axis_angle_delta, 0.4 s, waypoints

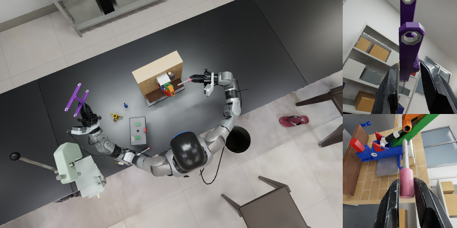R 336 -179 247, 46 88 -14, 27 2 96, 16. L 366 318 403, 71 -14 68, -51 -77 37, 23. Camera 17 69 1189, 20 -8 -98, -41 -91 -1

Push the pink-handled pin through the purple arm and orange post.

right position: 0.0 1.2 0.3; rotation: -0.06 -0.51 0.86 1.5; gripper: 0.0
left position: 0.6 -4.0 -9.6; rotation: 0.85 0.50 0.16 26.0; gripper: 1.1
